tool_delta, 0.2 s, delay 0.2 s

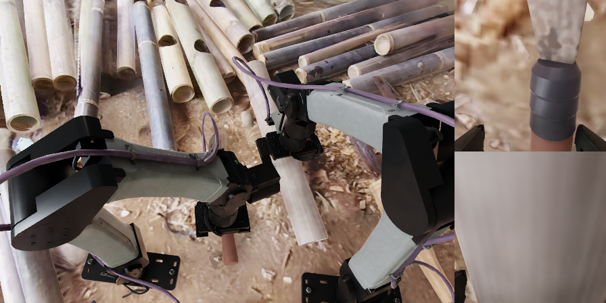R 144 639 376, -2 100 8, 97 0 24, 90. L -10 673 212, -5 100 -2, 99 6 12, 59. Camera 705, 1 85 53, 100 -1 0

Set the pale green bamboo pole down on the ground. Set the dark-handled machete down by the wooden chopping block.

R508501507500504500500 L505514515494502500499
